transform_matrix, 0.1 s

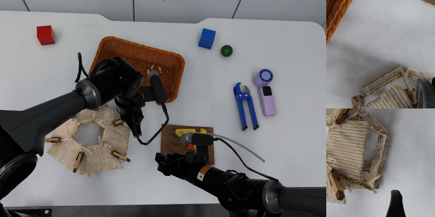R 165 -63 131, 48 55 -68, 11 -81 -58, 50. L 275 33 155, 4 -5 -100, -96 -29 -2, 6. Camera 3 7 862, 38 -8 -92, -2 -100 7
right matrix: 0.872 0.115 0.476 0.165 -0.195 -0.810 0.553 -0.063 0.449 -0.575 -0.684 0.131; gripper: 0.050
left matrix: 0.290 -0.956 0.038 0.275 -0.955 -0.291 -0.049 0.033 0.058 -0.022 -0.998 0.155; gripper: 0.006

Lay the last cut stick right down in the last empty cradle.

left matrix: 0.293 -0.955 0.039 0.275 -0.955 -0.294 -0.048 0.033 0.057 -0.023 -0.998 0.155; gripper: 0.022
